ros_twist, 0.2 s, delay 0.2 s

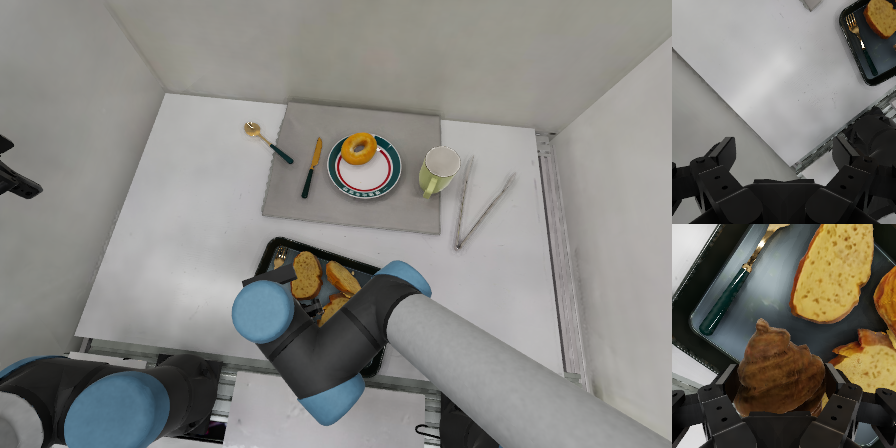R 171 94 75, 0 0 -100, 46 -89 0, 72. L 305 438 407, -1 -1 -100, -65 -76 1, 85. Camera 151 1 765, 34 4 -94, 12 -99 0

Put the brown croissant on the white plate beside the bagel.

right_twist: {linear: {x: 0.126, y: -0.035, z: 0.040}, angular: {x: 0.00, y: 0.01, z: 0.06}}
right_gripper: {position: 0.072}
left_twist: {linear: {x: 0.000, y: 0.000, z: 0.000}, angular: {x: 0.00, y: 0.00, z: 0.00}}
left_gripper: {position: 0.085}
